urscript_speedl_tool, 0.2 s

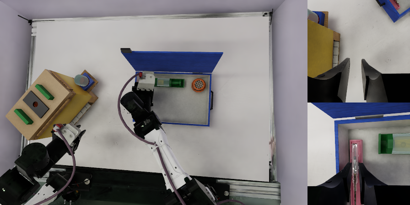R -158 818 96, -12 68 73, 97 24 -6, 12. L -355 673 -57, 38 66 64, 78 14 -61, 21. Camera 896, -13 99 5, 99 13 0

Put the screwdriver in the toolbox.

speedl(in_tool([-0.020, 0.004, 0.013, 0.03, -0.01, -0.04]), a=5) # right
rq_move(255) # right
speedl(in_tool([0.000, 0.000, 0.000, 0.00, 0.00, 0.00]), a=5) # left
rq_move(203) # left
